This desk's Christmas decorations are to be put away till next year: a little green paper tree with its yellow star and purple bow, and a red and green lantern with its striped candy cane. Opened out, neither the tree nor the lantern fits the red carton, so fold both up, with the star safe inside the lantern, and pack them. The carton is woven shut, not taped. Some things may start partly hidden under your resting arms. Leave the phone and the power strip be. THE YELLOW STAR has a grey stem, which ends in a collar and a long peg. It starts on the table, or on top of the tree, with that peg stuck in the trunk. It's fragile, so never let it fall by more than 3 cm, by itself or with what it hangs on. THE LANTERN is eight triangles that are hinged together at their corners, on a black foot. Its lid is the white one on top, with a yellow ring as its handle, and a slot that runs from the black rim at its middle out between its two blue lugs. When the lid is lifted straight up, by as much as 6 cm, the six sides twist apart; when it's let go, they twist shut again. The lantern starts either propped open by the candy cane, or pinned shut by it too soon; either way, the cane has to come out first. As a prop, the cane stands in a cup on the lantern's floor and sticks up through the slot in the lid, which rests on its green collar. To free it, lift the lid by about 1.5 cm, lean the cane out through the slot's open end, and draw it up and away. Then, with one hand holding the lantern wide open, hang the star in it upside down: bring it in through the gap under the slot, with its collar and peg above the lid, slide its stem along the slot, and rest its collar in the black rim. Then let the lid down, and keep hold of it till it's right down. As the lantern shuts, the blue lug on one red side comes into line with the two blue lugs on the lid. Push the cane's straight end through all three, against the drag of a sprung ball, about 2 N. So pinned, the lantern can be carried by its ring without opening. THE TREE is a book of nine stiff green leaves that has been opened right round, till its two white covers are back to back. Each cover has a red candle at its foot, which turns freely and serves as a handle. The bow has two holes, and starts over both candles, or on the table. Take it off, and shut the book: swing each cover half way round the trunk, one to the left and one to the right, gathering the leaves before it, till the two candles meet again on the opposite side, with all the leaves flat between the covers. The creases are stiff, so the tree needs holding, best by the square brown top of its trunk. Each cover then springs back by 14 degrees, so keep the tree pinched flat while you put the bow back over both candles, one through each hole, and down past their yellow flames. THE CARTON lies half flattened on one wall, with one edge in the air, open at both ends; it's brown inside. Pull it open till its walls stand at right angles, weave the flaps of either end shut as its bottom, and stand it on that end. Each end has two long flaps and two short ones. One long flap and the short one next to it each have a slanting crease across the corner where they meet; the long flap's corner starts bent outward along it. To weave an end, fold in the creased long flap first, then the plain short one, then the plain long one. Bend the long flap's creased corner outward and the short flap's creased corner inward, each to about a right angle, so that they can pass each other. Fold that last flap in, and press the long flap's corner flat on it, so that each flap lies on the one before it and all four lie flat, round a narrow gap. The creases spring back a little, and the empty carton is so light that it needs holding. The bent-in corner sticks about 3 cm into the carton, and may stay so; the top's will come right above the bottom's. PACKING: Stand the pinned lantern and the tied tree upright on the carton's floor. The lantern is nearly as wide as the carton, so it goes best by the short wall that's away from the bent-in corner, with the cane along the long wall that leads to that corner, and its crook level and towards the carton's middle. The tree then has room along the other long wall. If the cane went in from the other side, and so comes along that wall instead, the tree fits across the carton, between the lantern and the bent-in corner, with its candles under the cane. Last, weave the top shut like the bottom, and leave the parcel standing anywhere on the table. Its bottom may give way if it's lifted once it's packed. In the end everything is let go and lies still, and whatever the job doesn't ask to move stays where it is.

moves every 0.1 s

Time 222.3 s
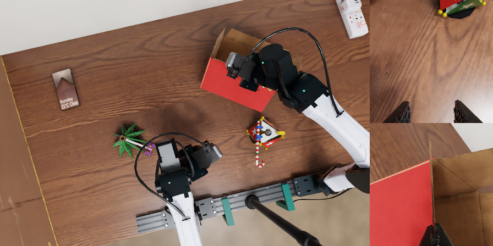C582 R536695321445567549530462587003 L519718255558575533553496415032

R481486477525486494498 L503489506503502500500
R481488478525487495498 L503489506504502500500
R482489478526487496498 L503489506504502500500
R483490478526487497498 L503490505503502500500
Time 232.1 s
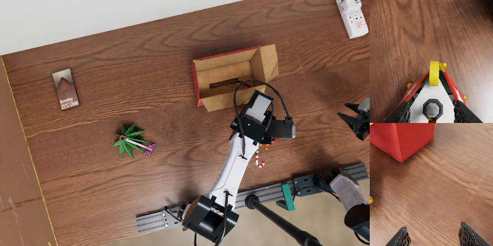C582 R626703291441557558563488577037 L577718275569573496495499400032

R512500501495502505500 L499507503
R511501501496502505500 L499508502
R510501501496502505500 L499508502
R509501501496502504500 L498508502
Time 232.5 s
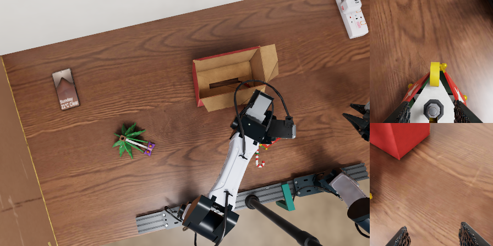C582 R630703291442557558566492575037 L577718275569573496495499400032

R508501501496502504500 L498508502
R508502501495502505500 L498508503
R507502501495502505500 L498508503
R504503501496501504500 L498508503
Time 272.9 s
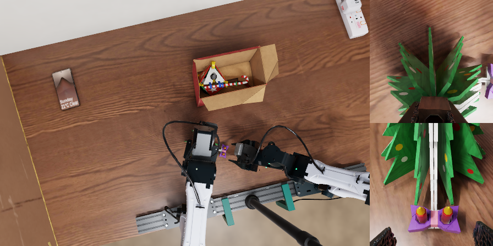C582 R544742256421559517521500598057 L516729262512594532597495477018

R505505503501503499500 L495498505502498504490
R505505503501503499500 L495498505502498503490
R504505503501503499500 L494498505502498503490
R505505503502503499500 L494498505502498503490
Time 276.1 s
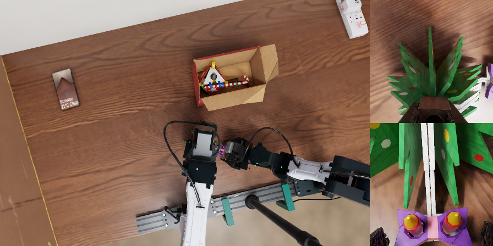C582 R538752258423560521525499597068 L515729262510594533598498478018

R491501503501501501500 L500498502
R492502503 L500497502
R492498503 L501497502
R492496504 L501497502
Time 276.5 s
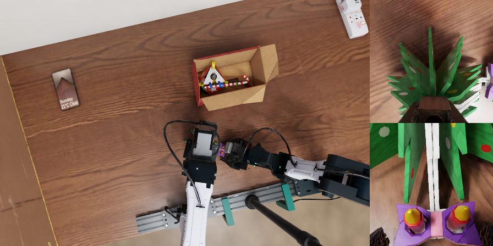C582 R538755257423561520525500597068 L515729263510594533598498478018

R491493504 L500498501
R492494504 L500498501
R492494504 L500498501
R492494504 L500498501
R492494504 L500498501
R492493504 L500498501
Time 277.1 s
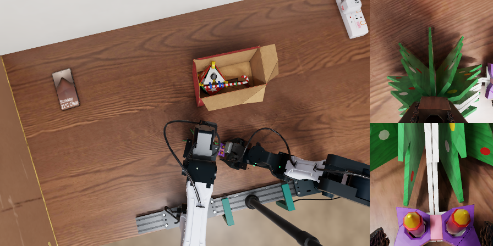C582 R538754258423560521526499597068 L515729263510594533598498478018

R493494503 L500498501
R496496502
R497497502
R497497502
R497498501
R497497501
R497498501
R497498502
R497498502
R497497502
R497497501
R497497501
R497497502
R497497501
R497497501
R498497501
R497497501
R495495501
R493493501
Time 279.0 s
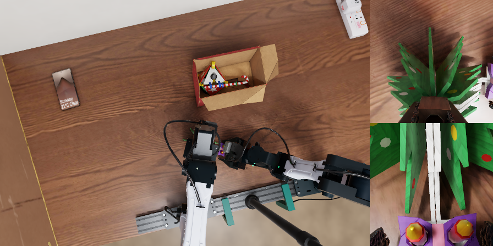C582 R537754258423559521526499597068 L515729263510594533597498478018

R493493501
R496494501
R497495501
R498495501
R498495501
R498495501
R497495501
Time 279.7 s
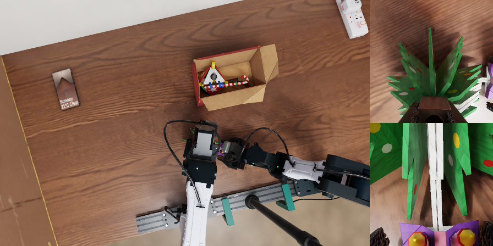C582 R536753258423560521526499597068 L515729263510594533597498478018

R497495501
R497495501
R498495501
R498495501
R498495501
R498495501
R498495501
R498495501
R498495501
R498495501
R498495501
R498495501
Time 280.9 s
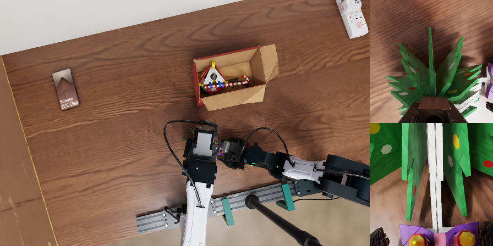C582 R535753258423560522526499597068 L515729263510594533597498478018

R498496501
R499497501
hold
hold
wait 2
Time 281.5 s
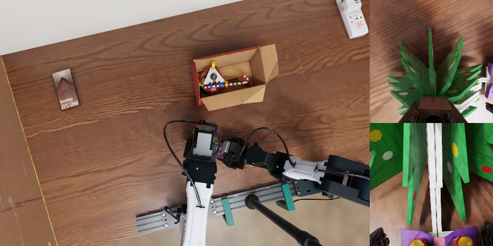C582 R535752258422559522526499597068 L515729263510594533597498478018

R500500500500500500460
R500500500500500500460
R500500500500499500460
R500500499499499500460
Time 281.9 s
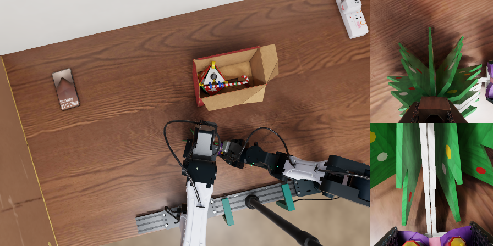C582 R535752259423559523527498596049 L515729263510594533597498478018

R500500499499499500460
hold
hold
R502492505500501500490
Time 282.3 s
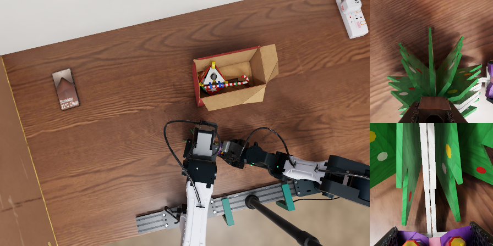C582 R535752259423560523527498596049 L515729263510594533597498478018

R504484510500502500490
R502476508
R501474507
R500475505
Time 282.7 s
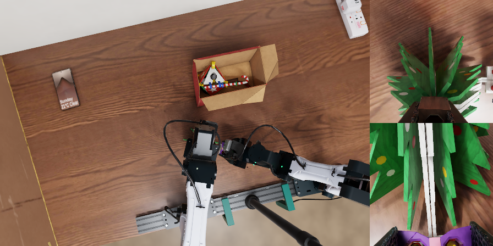C582 R536745260423560523528499596049 L515728263510594533597497477018

R500476505
R512489498499500499490
R523503492498499498490
R525511491497498497490
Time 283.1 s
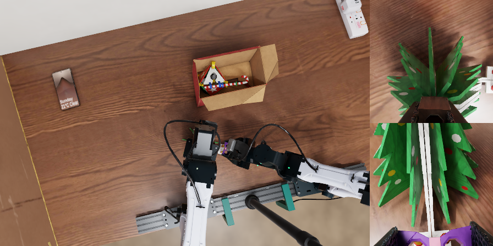C582 R537739259422559523528499596049 L515728263509594533598498478018

R535521488497499495490
R539521487498499496490
R542524486499499496490
R541527486499499496490
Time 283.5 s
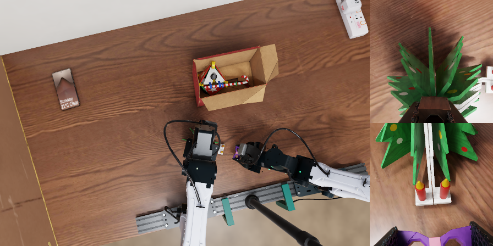C582 R548742256424561522528500596049 L515728263509594533598498478018

R532532489499499495490
R525537492498499494490
R517538493499498494490
R516542492499498492490
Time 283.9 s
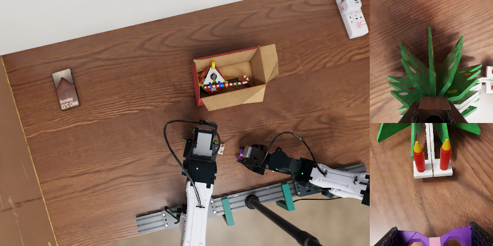C582 R553750254423560522528500596049 L515728263509594533598498478018

R515540492499498492490
R515538493499498493490
R515530494499499493520
R516523493499499493520
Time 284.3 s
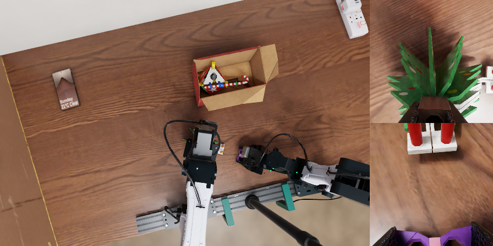C582 R554757254425562522528500596058 L515728263509594533598498478018

R513514494500499495517
R512513495500499495500
R513514494499499495500
R513513494499499495500
R513513495499499495500
R513513495499499495500
R506494499500499497500
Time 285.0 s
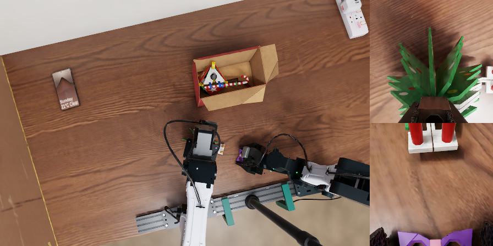C582 R554757254425563521527500596067 L515728263509594533598498478018

R499475503501500500500
R494460504502499503500
R490454504503499505500
R491466502502498505481
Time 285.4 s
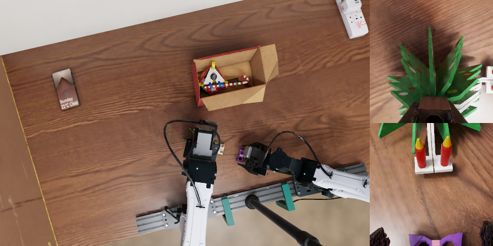C582 R554746254425562521527500596063 L515728263509594533598498478018

R490477500502498505481
R493502498501498503460
R497518497501498502460
R503525497500499499477
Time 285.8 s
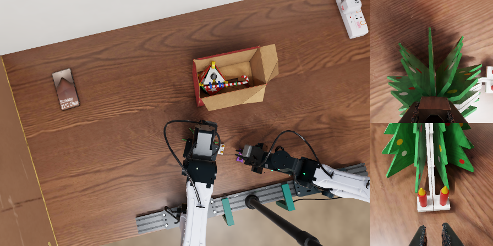C582 R549740255419553523527499596011 L515728263509594533598498478018

R506528496498499495487
R501518498499499497492
R496511499
R495509500500499499500
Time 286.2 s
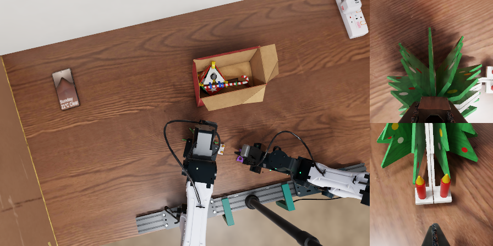C582 R549744255419555523527499596000 L515728263509594533598498478018

R492504501
R492503501501499501500
R492504501
R492507500
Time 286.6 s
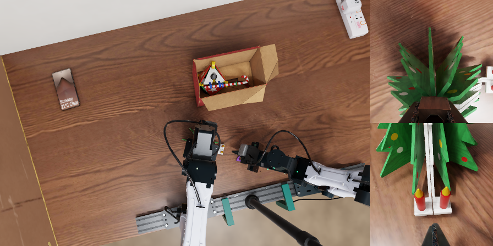C582 R546744256418553523527499596000 L515728263509594533598498478018

R492508500
R494506500
R497506499
R498506499
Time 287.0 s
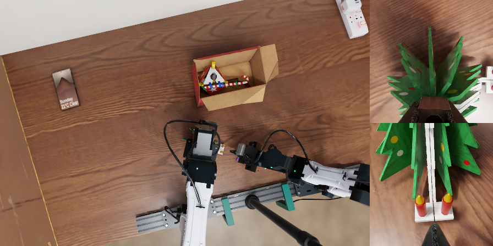C582 R544744257418553523527499596000 L515728263509594533598498478018

R499506499
R499506499
R499506499
R499506499
R499506499
R499506499
R499505499
R499506499
R499505499
R499506499
R499506499
R500506499
R500506499
R500506499
R500506499
R500506499
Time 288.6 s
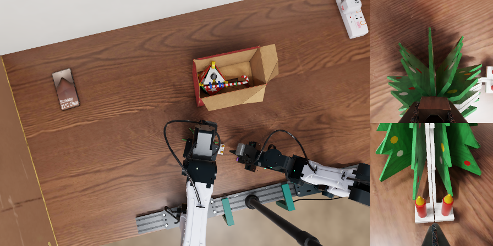C582 R544744257418553523527499596000 L515728263509594533598498478018

R500505499
R500503499
hold
hold
R493504501
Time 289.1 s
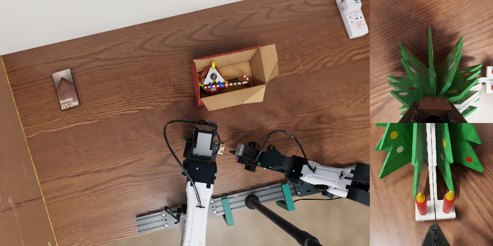C582 R544745256419553523526499597000 L515728263509594533598498478018

R486507504
R482510506
R482510506
R482509506
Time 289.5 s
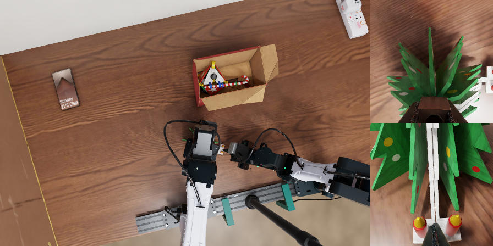C582 R538748258418553522526499597000 L515729263509594533598498478018

R483508506
R485508505499501499500
R487510503499501497500
R497511500498499499500 L499496504500506498490
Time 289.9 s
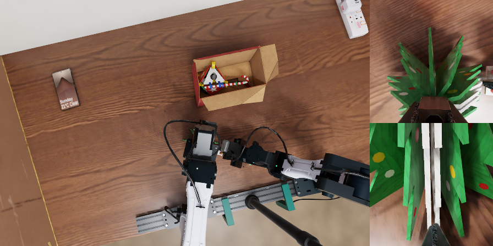C582 R533750259418554522525499597000 L515729263509594533598498478018

R508513498497497501500 L498493507500513497490
R505508499496497502500 L499492507501520497490
R502507498495496499500 L503489509503526497490
R502506498495497499500 L505486509505529498490
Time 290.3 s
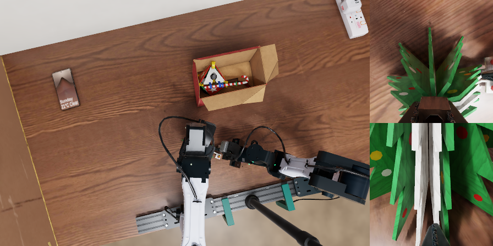C582 R531751258416551518522502598000 L513730262516595527593495464018

R501504498496497499500 L506487509506531498490
R501504498496497499500 L506487509506531498490
R500503499496498499500 L505488508506531498490
R500503500496498499500 L505488508506531498490
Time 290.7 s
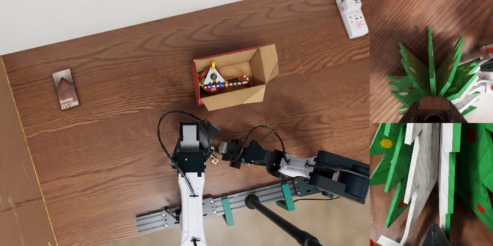C582 R530751257415551513518504598000 L514730263523595523580495440018

R500503500496498499500 L505488508506531498490
R501504500495498499500 L506488509506531498490
R501504500495498499500 L505489508506531497490
R496504499496499499500 L505489508506531497490
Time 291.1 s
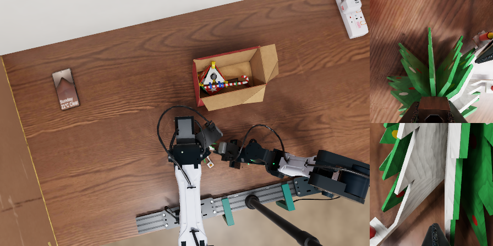C582 R530751256415551510515506599000 L514729263528595517564495423018

R492504496497500499500 L505489508507531497490
R490504498497501499500 L505489509507531497490
R491505500496502498500 L504489508507530497490
R492505503496503498500 L504490508506530497490
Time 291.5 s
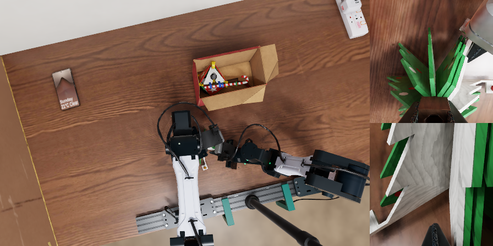C582 R526751255414551508514509599000 L514729263532594507537495407018

R491504504496503499500 L503491508506530497490
R504502512494509500500 L504492508506530497490
R518500521491514500500 L504492507506531497490
R522501523488515500500 L505493505505531497490
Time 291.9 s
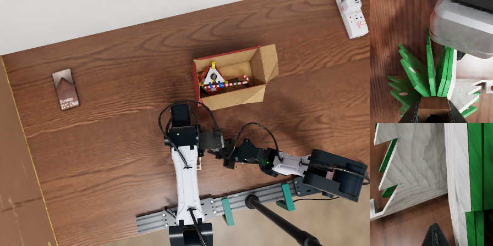C582 R525751257415551509519515597000 L515729264534594498510495401018

R523501524486516501500 L505493505505531498490
R514501526486516501500 L505496504504531498490
R508502526485516501500 L505498502503532499490
R504501527486515501500 L505499502503524499490
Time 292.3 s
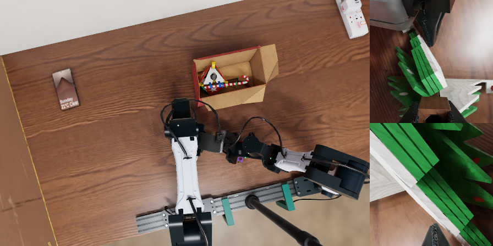C582 R528752262416552513530526592000 L515729264534594491486496401018

R500500528487514501500 L503498501503516499490
R495500527489514502500 L502496502502509499490
R492501525490513502500 L503496502501506499490
R489498519493510503500 L506495501502505499490
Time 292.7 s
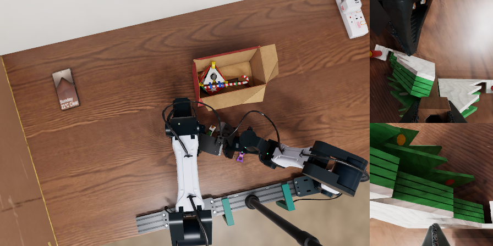C582 R526752268416553516539536584000 L515730264531594489476497403018

R488495516497507504500 L509494500503504498490
R490494512499505504500 L511493500504504497490
R490494511501504505500 L513493499503503497490
R489493511501503505500 L514493499503503496490
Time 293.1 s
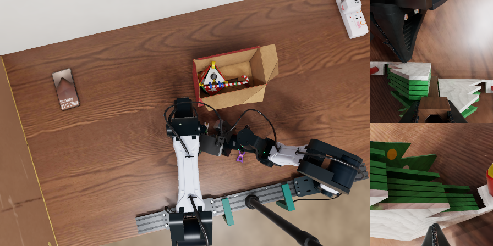C582 R523752270416551518542540582000 L515730264528595489474497403018

R488493511501503504500 L516494498502502495490
R488492511501503504500 L518494497502502494490
R487491511501503505500 L520494496501503493490
R486490512502503506500 L522494495501503492490
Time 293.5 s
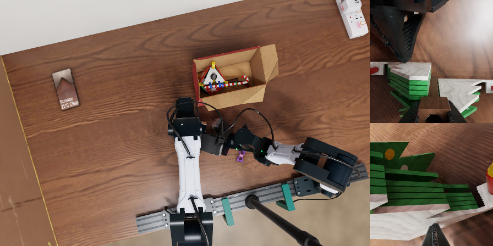C582 R521752271415550518542541581000 L514730264525596490475497403018

R487489512502503505500 L524494494500503491490
R490489511502503504500 L524494493500503489490
R491488510502502504500 L525493493500503488490
R492488510502502504500 L525494493500503488490
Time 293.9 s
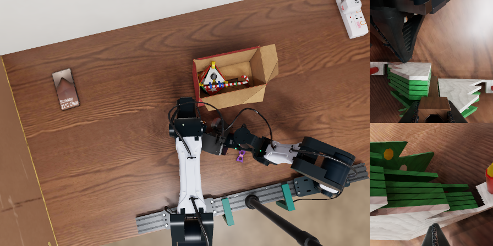C582 R520753272415549518541541581000 L513730265522597491475496403018

R492488510502502504500 L525494493499503488490
R492488509502502504500 L525494493499503488490
R492488509502502504500 L525493493499503488490
R492488509502502504500 L525493493499503488490
R492488510502503504500 L525494493499504488490
R492488510502503504500 L525493493500504488490
R492488509502502504500 L525493493499504487490
R493488509502502504500 L526493493499504487490
R508492508502502500500 L523494494500498487490
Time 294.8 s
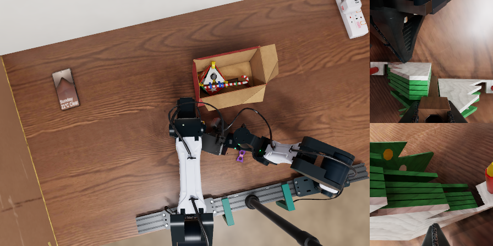C582 R520753272415549518541541581000 L513730265522597491476497403018

R522496506501501496500 L520494495500492487490
R535499504501500493500 L518493496500488487490
R530495499505499495500 L512492499501482488490
R517493491508496497500 L504492503502477491490
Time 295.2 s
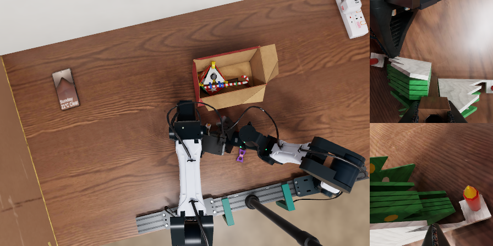C582 R525752274417552521544538581000 L516731263529595492487496401018

R511497486508495497500 L501492504503473493490
R512499487508495497500 L502492504503472495490
R513501488508495497500 L502493502502472497490
R513502490508496496500 L501495501501472499490
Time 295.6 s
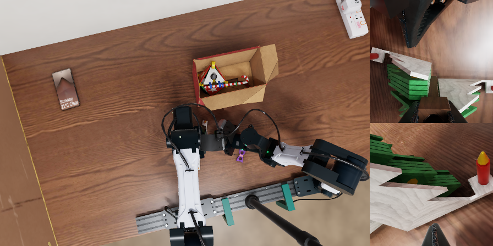C582 R526751271416551520540532586000 L515730263531595502513498401018

R513502489508496496500 L501496502501471499490
R513501489508496496500 L500496502501471499490
R513501490508495497500 L499495502501470499490
R512500490509495497500 L500495502501471499490
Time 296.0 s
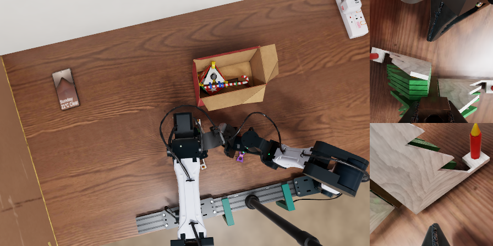C582 R527751269416551520537525589000 L514730264530595512541499409018

R512501489508496496500 L500495502502471499490
R512501488508496496500 L501496502502471499490
R512501490508496496500 L500496501501471500490
R512502491508496496500 L500496502501471500490
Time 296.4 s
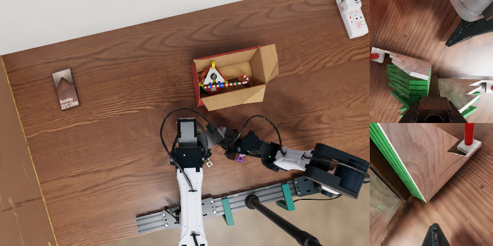C582 R527751267416551520534518592000 L514730263525595520564499423018

R512502490508496497500 L499495503502470500490
R511501490508496497500 L498495503502470500490
R511502490508496496500 L497495503502470500490
R511502490508496496500 L497496503502470500490
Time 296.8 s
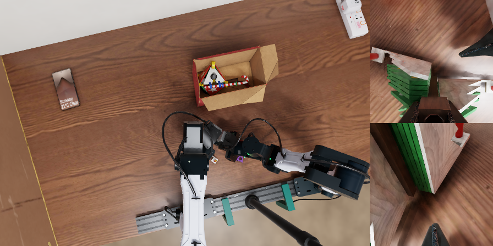C582 R528751265416550521531513594000 L514730263520595525581499441018

R511502490508496496500 L497496503503470500490
R511502490508496496500 L497496503503470500490
R511501491508496496500 L496495504503470500490
R511501491508496497500 L495495504503469501490
